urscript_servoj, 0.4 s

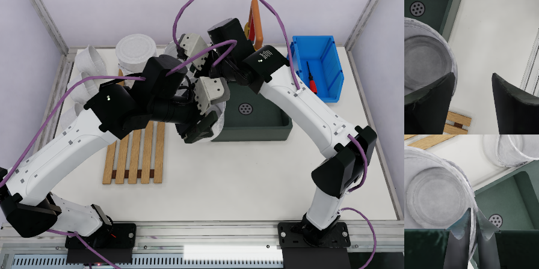R joints 40 102 110 -50 -8 -27, 351 1 291, 47 58 -67, 87 -42 26, 4. L joints -52 80 93 -51 16 15, 194 -5 321, 26 -76 -60, -96 -29 -4, 39. Camera -171 1 943, 48 1 -88, 0 -100 -1
servoj([0.6995, 1.7815, 1.9129, -0.8762, -0.1442, -0.4704]) # right
rq_move(242) # right
servoj([-0.9033, 1.4042, 1.6204, -0.8940, 0.2742, 0.2661]) # left
rq_move(140) # left

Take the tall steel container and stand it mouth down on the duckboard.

servoj([0.6485, 1.8260, 1.9777, -1.0027, -0.2964, -0.3997]) # right
rq_move(255) # right
servoj([-0.8780, 1.4679, 1.6960, -0.9314, 0.2942, 0.2680]) # left
